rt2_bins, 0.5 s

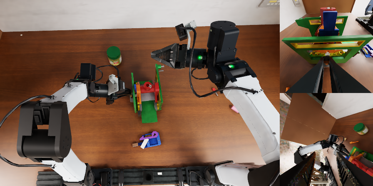R 365 -24 328, 21 96 -20, 43 -27 -86, 51. L 341 81 89, 7 -90 -44, -100 -6 -3, 13. Camera 67 31 785, 36 0 -93, -2 -100 -1

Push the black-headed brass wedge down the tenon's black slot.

0 128 128 128 128 128 128 119 130 128 128 128 128 128 255
